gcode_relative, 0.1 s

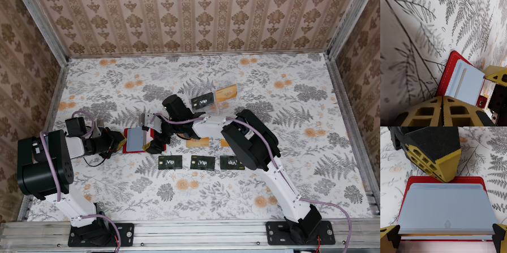R 337 188 23, -4 87 -50, 100 5 1, 84. L 330 274 14, 51 -60 -62, 39 -48 79, 0. Camera -162 -1 947, 50 3 -86, 0 -100 -3

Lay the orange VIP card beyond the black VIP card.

T1 G91 G1 X0.1 Y-3.2 Z0.0 A-0.9 B0.0 C0.1 S78.8
T2 G91 G1 X-0.2 Y-0.2 Z-0.4 A0.0 B0.2 C0.0 S0.3
